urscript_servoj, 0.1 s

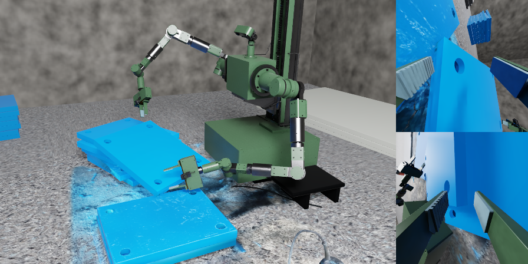R joints 25 73 -79 -72 29 -50 128, 547 -342 323, 7 63 -77, 39 -73 -56, 40. L joints 79 66 -48 -93 34 24 -139, 559 279 175, 91 -30 -28, 19 -31 93, 86. Camera 938 1742 965, -32 -88 -34, -94 34 0
servoj([0.4419, 1.2791, -1.3768, -1.2507, 0.5091, -0.8725, 2.2392]) # right
rq_move(136) # right
servoj([1.3849, 1.1537, -0.8356, -1.6270, 0.5943, 0.4175, -2.4237]) # left
rq_move(0) # left

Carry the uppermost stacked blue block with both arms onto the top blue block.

servoj([0.4039, 1.2188, -1.3377, -1.2314, 0.5361, -0.9179, 2.2088]) # right
rq_move(98) # right
